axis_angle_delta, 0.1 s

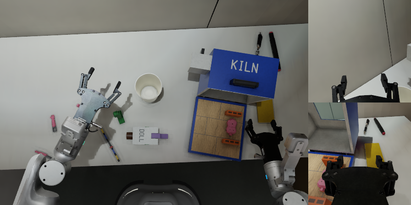R 530 -326 87, 89 -1 -45, -2 -100 -2, 67. L 624 150 254, 90 -43 5, -41 -89 -20, 70. Camera 444 10 866, 19 1 -98, 1 -100 -1

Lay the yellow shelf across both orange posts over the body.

right position: 2.9 -3.9 -3.5; rotation: -0.13 -0.95 0.28 5.8; gripper: 6.8
left position: 0.0 0.0 0.0
